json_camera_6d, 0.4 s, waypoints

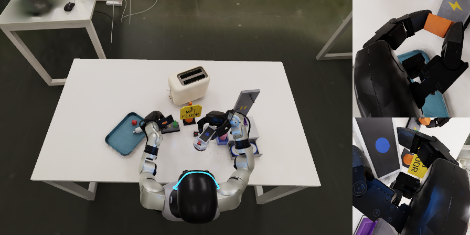R 140 78 952, -27 82 50, -88 -43 23, 46, tips 3 56 133, 1 112 129, -40 45 61. L -61 34 1110, 58 36 73, 17 82 -55, 29, tips -3 -68 131, -3 -103 133, -41 -42 56. Camera 1046, 0 -50 -87
{"right": {"position": [0.140, 0.078, 0.952], "rotation": [-0.402, 0.379, -0.834, -0.875, -0.426, 0.228], "gripper": 0.046, "thumb": [0.003, 0.056, 0.133], "index": [0.001, 0.112, 0.129], "middle": [-0.040, 0.045, 0.061]}, "left": {"position": [-0.061, 0.034, 1.110], "rotation": [0.798, -0.442, -0.410, 0.174, 0.820, -0.545], "gripper": 0.029, "thumb": [-0.003, -0.068, 0.131], "index": [-0.003, -0.103, 0.133], "middle": [-0.041, -0.042, 0.056]}}

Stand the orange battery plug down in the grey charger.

{"right": {"position": [0.140, 0.078, 0.952], "rotation": [-0.402, 0.379, -0.833, -0.876, -0.425, 0.229], "gripper": 0.000, "thumb": [0.003, 0.056, 0.133], "index": [0.001, 0.112, 0.129], "middle": [-0.040, 0.045, 0.061]}, "left": {"position": [-0.059, 0.029, 1.107], "rotation": [0.806, -0.415, -0.422, 0.159, 0.838, -0.521], "gripper": 0.000, "thumb": [-0.003, -0.068, 0.131], "index": [-0.003, -0.103, 0.133], "middle": [-0.041, -0.042, 0.056]}}
